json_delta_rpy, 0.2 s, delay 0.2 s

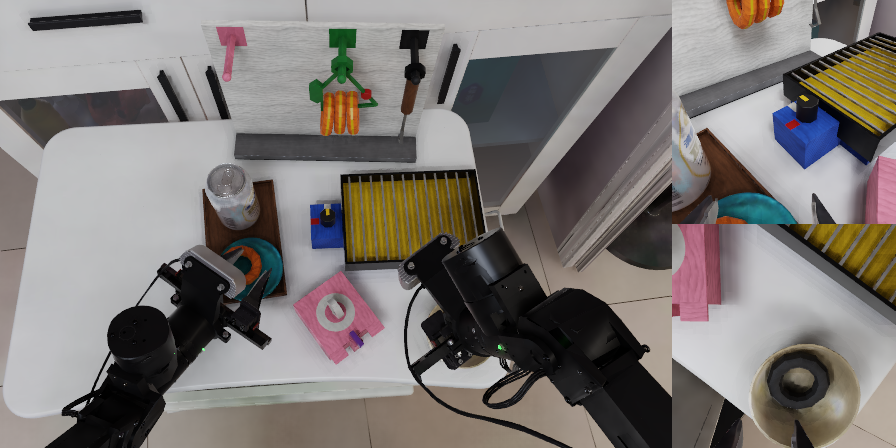R 287 -127 133, 24 14 -96, 58 -82 2, 25. L 366 126 102, 80 -53 -29, -56 -83 -1, 49. Camera 158 12 761, 38 0 -93, 1 -100 0

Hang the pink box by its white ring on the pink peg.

{"right": {"position": {"x": -0.4, "y": 0.6, "z": 0.0}, "rotation": {"roll": -0.1, "pitch": 0.1, "yaw": 0.1}}, "left": {"position": {"x": -16.6, "y": -16.2, "z": -0.1}, "rotation": {"roll": 1.8, "pitch": 2.2, "yaw": -3.9}, "grip": 0.54}}
